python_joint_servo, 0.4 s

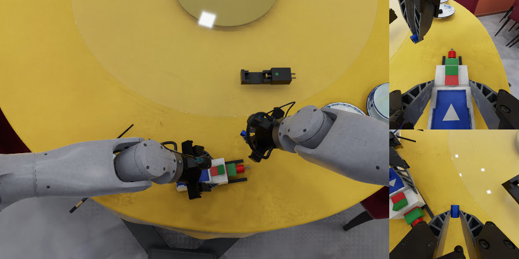R joints 11 -44 -59 -96 75 6 11, 415 -162 68, 25 43 -87, 91 -42 5, 16. L joints 38 -54 7 -100 -50 28 -4, 314 -77 37, 15 -63 -76, -97 -23 0, 62. Camera 130 -48 940, 31 3 -95, 8 -100 0
right.servo_j([0.185, -0.769, -1.033, -1.672, 1.301, 0.111, 0.197])
right.gripper.move(0.016)
left.servo_j([0.663, -0.948, 0.126, -1.743, -0.864, 0.494, -0.061])
left.gripper.move(0.062)

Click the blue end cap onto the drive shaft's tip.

right.servo_j([0.199, -0.788, -1.071, -1.618, 0.914, -0.010, 0.483])
right.gripper.move(0.000)
left.gripper.move(0.050)
